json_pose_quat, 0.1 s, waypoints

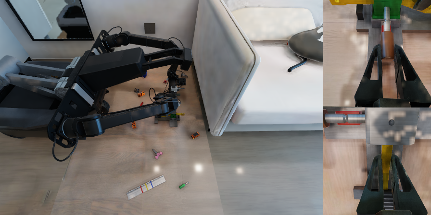R 298 -4 47, 26 1 -97, 6 -100 1, 10. L 339 82 53, 5 -85 -52, -100 -6 0, 15. Camera 287 -663 980, -2 61 -79, 100 5 1
{"right": {"position": [0.298, -0.004, 0.047], "rotation": [0.001, -0.991, -0.031, -0.129], "gripper": 0.010}, "left": {"position": [0.339, 0.082, 0.053], "rotation": [0.336, 0.635, -0.597, 0.357], "gripper": 0.015}}

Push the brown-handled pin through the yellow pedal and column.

{"right": {"rotation": [-0.002, -0.992, -0.031, -0.126], "gripper": 0.000}, "left": {"position": [0.340, 0.074, 0.054], "rotation": [0.334, 0.636, -0.596, 0.358], "gripper": 0.000}}
